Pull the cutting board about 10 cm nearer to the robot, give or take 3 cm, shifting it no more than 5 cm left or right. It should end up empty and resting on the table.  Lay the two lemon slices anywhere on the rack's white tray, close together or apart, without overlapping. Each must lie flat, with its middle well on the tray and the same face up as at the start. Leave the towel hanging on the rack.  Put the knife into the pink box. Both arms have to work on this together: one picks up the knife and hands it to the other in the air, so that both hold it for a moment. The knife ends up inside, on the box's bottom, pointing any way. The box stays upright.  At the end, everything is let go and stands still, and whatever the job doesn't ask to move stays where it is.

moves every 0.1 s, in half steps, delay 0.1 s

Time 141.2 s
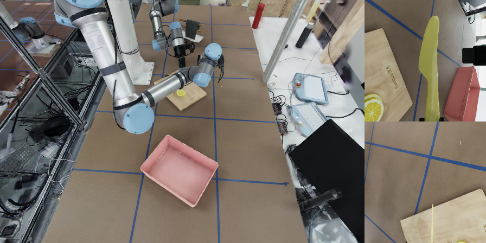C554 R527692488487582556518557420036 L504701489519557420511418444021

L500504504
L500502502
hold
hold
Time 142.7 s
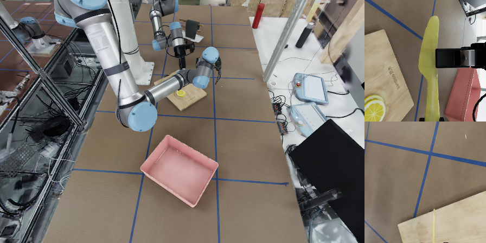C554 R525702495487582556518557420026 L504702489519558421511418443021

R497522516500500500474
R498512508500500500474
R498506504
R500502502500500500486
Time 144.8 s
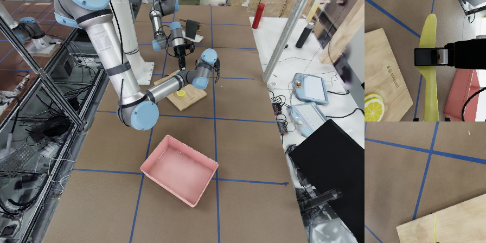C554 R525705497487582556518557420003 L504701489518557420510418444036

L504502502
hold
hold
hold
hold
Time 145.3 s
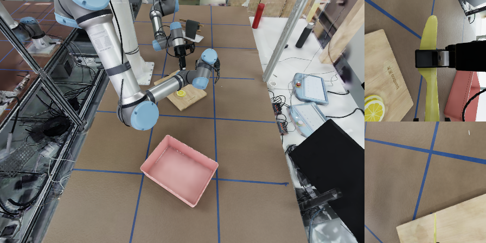C554 R525705497487582556518557420003 L504702489518557420510418444036

hold
L496496506
L494490514
R498500490 L491482528
R497500478496500498497 L487476542
R494498446492502498497 L487482542502504496538
R493496416486502498497 L489490536502508490538
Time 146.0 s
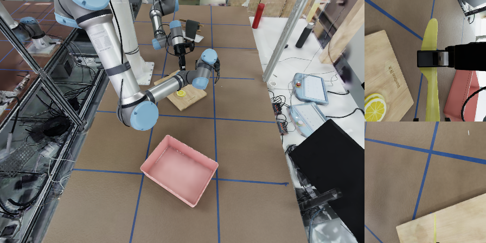C554 R524705496487582555518557420003 L503699493518557420510418444036

R488496372478506499497 L491506528503518476538
R483496336472506497497 L491518522505526464537
R476498307466508497497 L489538516506538450522
R469500289464510497497 L486554512510548440507
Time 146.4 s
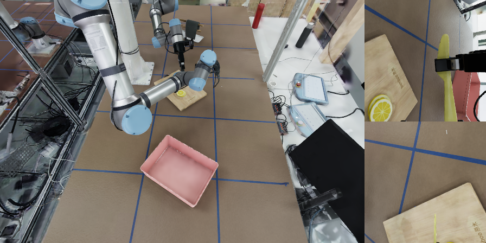C554 R523705480489587548517549414003 L503700496518556419497418442074

R465502277462510497497 L484570510512554430500
R463504271462510497497 L482578509512558426500
R461504269460510497497 L482582509512560422500
R459504267460510495497 L482586507511562420500
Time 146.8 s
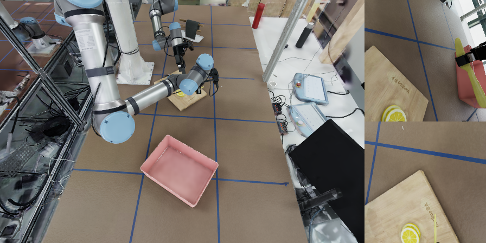C554 R519705454492594534514534407003 L501708497516555418461427443074

R459504267460510495497 L482586507513562420500
R457504267460510495496 L480584505513564420500
R459504267460510497497 L480584505513564420500
R459504267460510497497 L480582505511564420500
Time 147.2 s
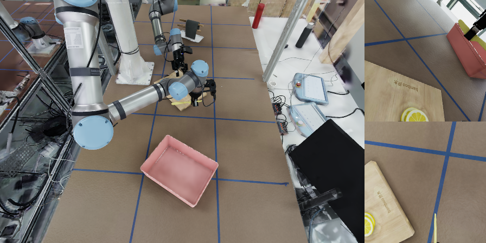C554 R515706426495598518510518402003 L500718498513555418427449454074

R459504267460510497497 L482580505512562422500
R457504267460510497497 L482578505512560424500
R457504267460510497497 L484570505510552432500
R457504267460510497497 L484562503508546442500
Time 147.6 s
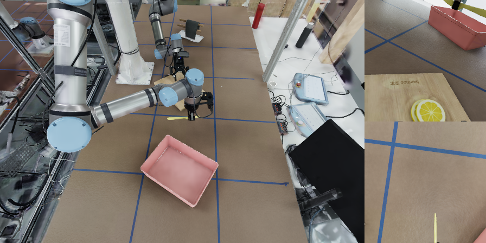C554 R510706398497600501506502400003 L498728499510555417406479474074

R457504267460510497497 L486546502507536456500
R457504267460510497497 L488534500505526466500
R457506269460510497497 L492522500503518478500
R457506271460510497497 L494512498502510488500
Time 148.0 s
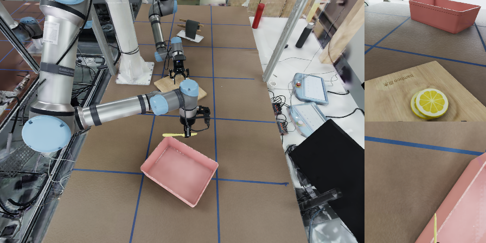C554 R505706370498599485502485401003 L497733500509556418401497488074

R462504295464510497497 L494508498500506494500
R466504317468508497496 L494504498
R474502359476506497497 L494502498
R479502393482506499497 L496500498
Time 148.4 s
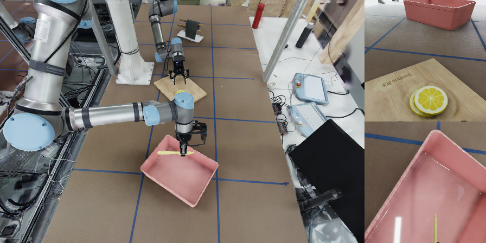C554 R501707347499596471498471404003 L497734500508556417401500490074

R486502430488504498497 L496500498
R491502458492502500497 L496500498
R495502478
R498502488
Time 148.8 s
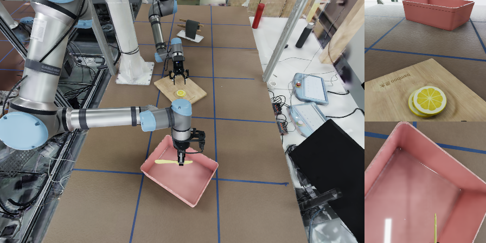C554 R500707339499594466497466406003 L496734499508556417400500490074

R498502494
R498500496
hold
hold
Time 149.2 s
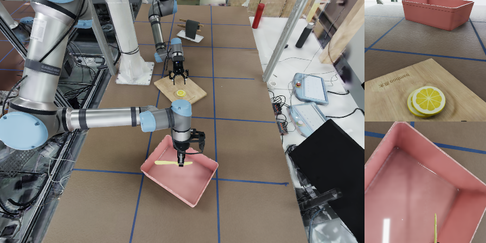C554 R499707338499594465497465406003 L496734499508556417400500490074

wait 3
R502510500 L502500492
R504518498 L504502486
R508546496 L507506464
R512570494 L508512446
R514600496 L510514432
R512622496 L510516424
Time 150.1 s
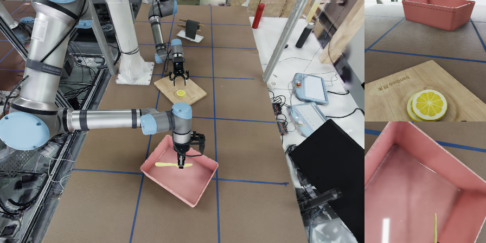C554 R500713337498594466497465406003 L497735495508556417400500490074

R510632498 L508516432
R506636500 L506516444
R504620502 L503514460
R502602502 L501514472
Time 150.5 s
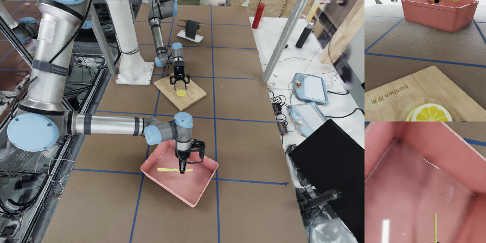C554 R501728336499594465497465406003 L498737487508556417400500490074

R502582502 L499510482
R502566502 L500508488
R502554504 L500504494
R502544504 L500502496
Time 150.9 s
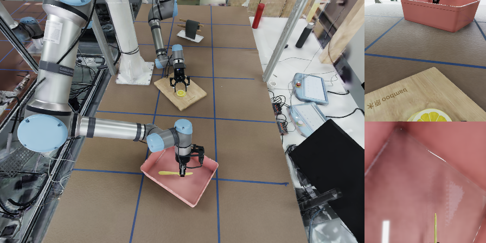C554 R501738336499594465497465406003 L498738485508556417400500490074

R502532504
R502520504
R502512502
R502506502
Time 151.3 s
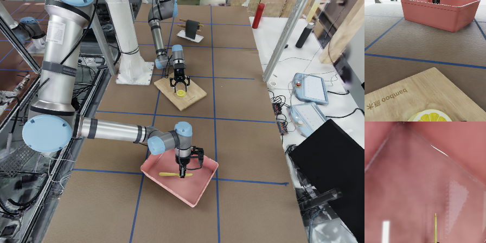C554 R501742336499594465497465406003 L498738485508556417400500490074

R502504502
R502502504
R502502504
hold
hold
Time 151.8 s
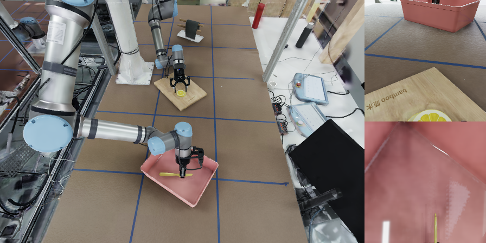C554 R501742337499594466497466406003 L498738485508556417400500490074

hold
hold
hold
R500500498500500500526 L500502500502500500460
R498500498500500500526 L500502500502500500460
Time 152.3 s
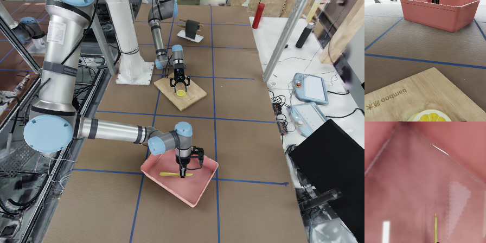C554 R501742337499594466497466406003 L498738485508556417400500490074

R500492498500500500526 L500496500502500500460
R500484498500500500526 L500490500
R498460498500500500516 L500476504500500500460
R498438500 L500464510500500500460
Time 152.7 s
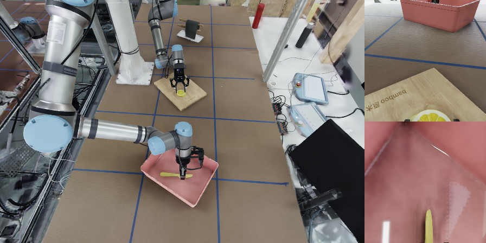C554 R501741337499594466497466406029 L498737484508556418400500490057

R498406500500500500540 L503458528500500500460
R498380500500500500540 L505454544500500500460
R498360500500500500540 L510454570
R498348500500500500540 L511456590
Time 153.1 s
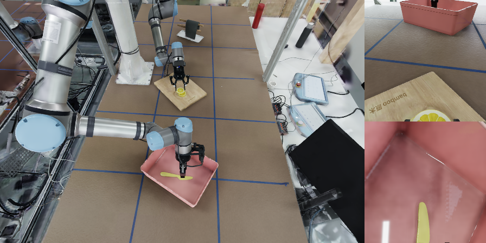C554 R502730337499594465497465406041 L498732488507556418400500491057

R498358500500500500540 L511462586
R498372500500500500532 L510470578
R496400500500500500519 L508480554
R496424500502502500518 L507488536
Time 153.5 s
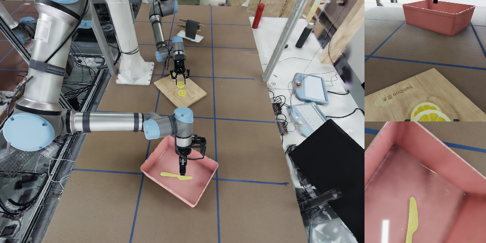C554 R502713337499594465497465406079 L498728497507556418400500491057

R496452500502502500508 L507494520
R498470500 L506496512
R498484500 L506498506
R498492500 L504500504
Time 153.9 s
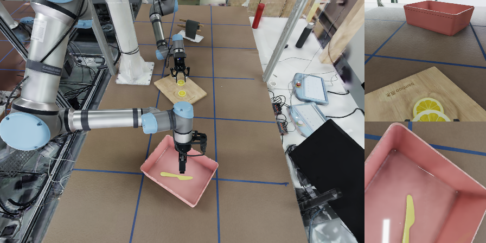C554 R501708337499594466496466406087 L499727499507556418400500491057

R500496500 L504500504
hold
hold
hold
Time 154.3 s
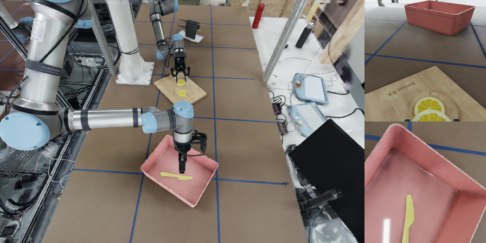C554 R501707337499594466496466406087 L499727500508556418400500490057

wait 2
L498500508500496500490
L497500518500494500490
L491498546500486500490
L484500573500478500490
L480498613502466500490
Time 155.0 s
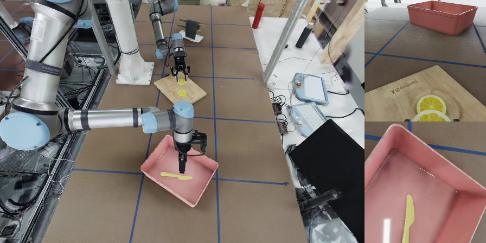C554 R501707337499594466496466406087 L499727503511556418401500487057

L475498645502456502490
L471496675502448502490
L468494695502442504490
L467494707502440504490
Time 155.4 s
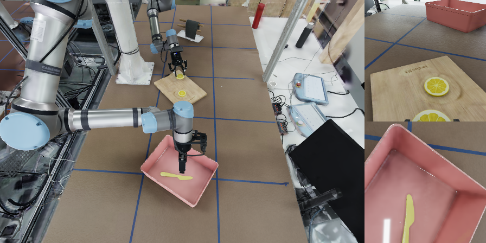C554 R501707337499594466496466406087 L496727521526557422405499468057

L467492713504438504490
L465492717504436502490
L465492717504436502490
L465492719504436502490
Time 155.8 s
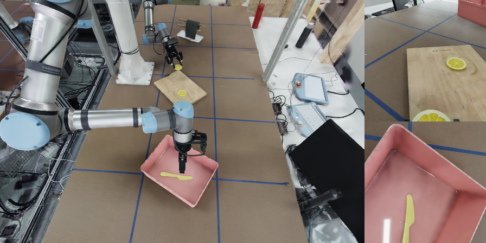C554 R501707337499594466496466406087 L493726547544558432417498445057

L465490719502436502490
L465490719502436502490
L465490719502436502490
L465490719502436502490
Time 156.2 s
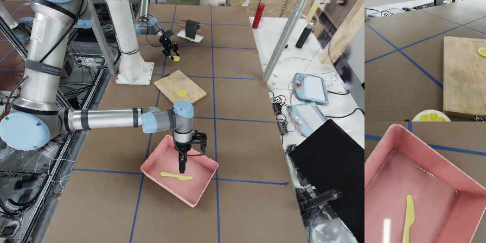C554 R501707337499594466496466406087 L489726573560560447435498424057

L465490719504436502490
L465492715504438502490
L467492713504438500490
L466494705502440500490
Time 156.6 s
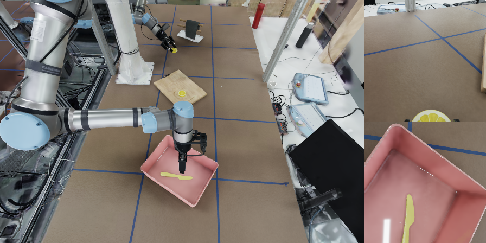C554 R501707337499594466496466406087 L484725600571562466458499409057

L468496699502442500490
L468496697500450496490
L468498697500456492490
L470500693499466484490
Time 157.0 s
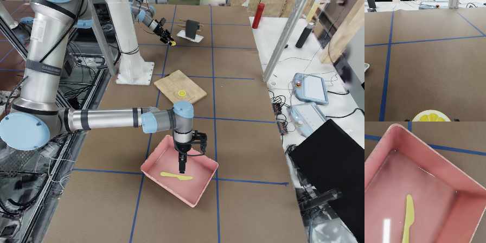C554 R501707337499594466496466406087 L480725624577562484480500402057

L470500687499472480490
L472502679497480476490
L473502671497486474490
L475502661497488474490
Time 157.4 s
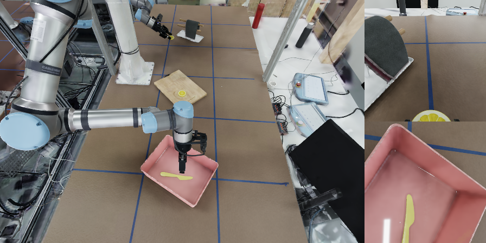C554 R501707337499594466496466406087 L477726647583555494493501400057

L477502655497490474490
L478502641497492476490
L482502629499494478490
L485502605499496482490
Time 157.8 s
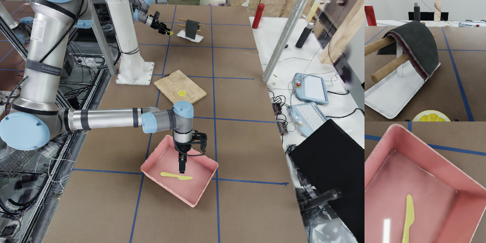C554 R501707337499594466496466406087 L474727665588547498497500400057

L489502582500496486490
L494502554500498490490
L495502532500498494490
L497502516
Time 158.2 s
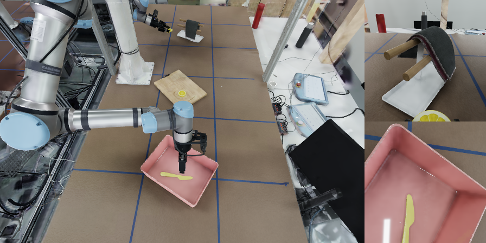C554 R501707337499594466496466406087 L473727674591542499499500400057

L496502506
L498502502
hold
hold
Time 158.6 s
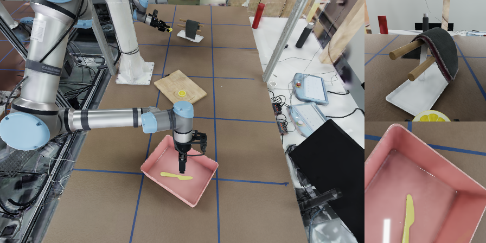C554 R501707337499594466496466406087 L473727675591541499499500400057

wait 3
L510502500
L520504499500502502490
L544512501500500506490
L566516502500500508490
L582520501500500510490
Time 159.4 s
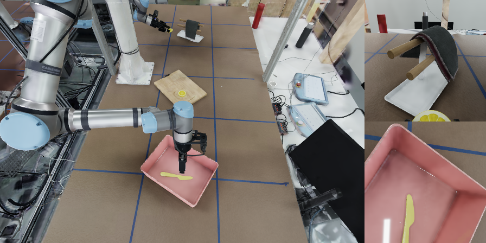C554 R501707337499594466496466406087 L475729675591542499499500400057

L590520501500500510490
L594518501500502510490
L596518501500502510490
L600518501
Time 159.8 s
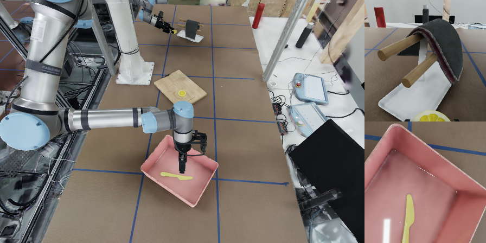C554 R501707337499594466496466406087 L485732675588547499499500400057

L604520501500502500490
L604524501500500492490
L604526499500500486490
L594526499499500484490
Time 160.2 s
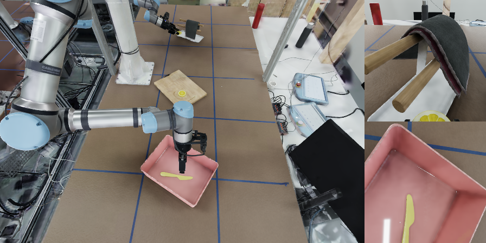C554 R501707337499594466496466406087 L497735675588547499499500400057

L586524499499500484490
L576522500500500488490
L566520500500500492490
L554516500
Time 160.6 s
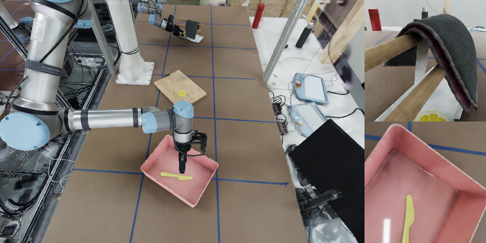C554 R501707337499594466496466406087 L507738674591542499499500400057

L544516501
L534514501
L526512501
L518508499
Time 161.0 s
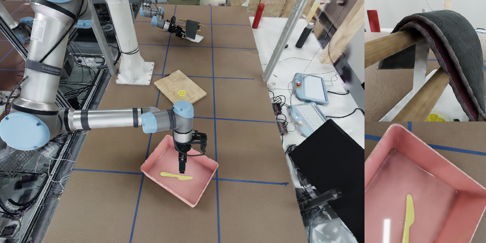C554 R501707337499594466496466406087 L512740674591541499499500400057

L512506500
L508504502
L504502502
hold
